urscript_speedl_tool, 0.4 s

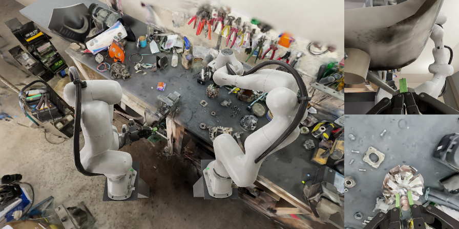R 313 1084 789, 1 100 2, -1 -1 100, 16. L -109 1087 451, 95 -5 30, -10 -98 15, 0. Camera 1207, 0 89 46, 100 0 0

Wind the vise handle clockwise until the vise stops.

speedl(in_tool([0.001, 0.002, 0.000, 0.00, 0.00, 0.00]), a=5) # right
rq_move(255) # right
speedl(in_tool([0.000, 0.000, 0.000, 0.00, 0.00, 0.00]), a=5) # left
rq_move(255) # left
